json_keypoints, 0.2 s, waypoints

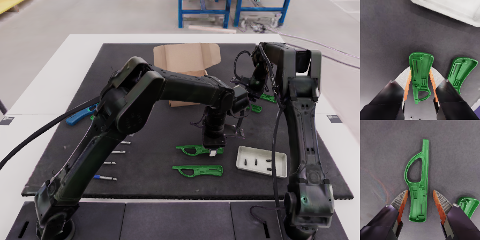R 519 -282 15, 8 16 -98, 89 -46 0, 54. L 275 -111 26, 8 -4 -100, -100 1 -8, 33. Camera -220 -7 623, 73 0 -69, 0 -100 -1
{"right": {"points": [510.2, -300.6, 133.6, 486.5, -264.9, 15.6, 552.0, -298.7, 15.3]}, "left": {"points": [265.4, -107.3, 145.7, 249.1, -111.2, 24.0, 301.6, -111.7, 28.4]}}

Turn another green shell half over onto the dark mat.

{"right": {"points": [507.5, -301.3, 134.0, 481.6, -266.1, 16.2, 547.6, -300.2, 15.0]}, "left": {"points": [258.5, -102.6, 137.4, 250.4, -101.7, 17.3, 270.3, -102.4, 17.6]}}
